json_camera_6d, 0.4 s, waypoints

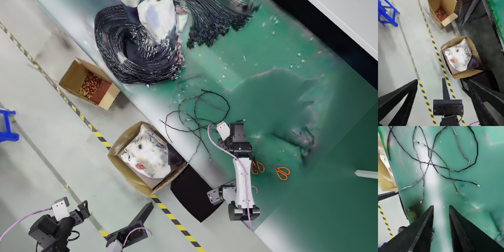R 182 65 1024, -13 -11 99, 84 -55 5, 26. L -508 365 894, -17 -29 94, 92 -40 4, 90. Camera 1235, 0 -14 -99
{"right": {"position": [0.182, 0.065, 1.024], "rotation": [-0.532, -0.831, -0.160, 0.837, -0.545, 0.048], "gripper": 0.026}, "left": {"position": [-0.508, 0.365, 0.894], "rotation": [-0.363, -0.870, -0.333, 0.916, -0.398, 0.043], "gripper": 0.090}}

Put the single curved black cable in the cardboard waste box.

{"right": {"position": [0.255, 0.035, 1.183], "rotation": [-0.822, -0.564, 0.081, 0.570, -0.813, 0.117], "gripper": 0.026}, "left": {"position": [-0.508, 0.365, 0.894], "rotation": [-0.363, -0.870, -0.333, 0.916, -0.398, 0.043], "gripper": 0.090}}
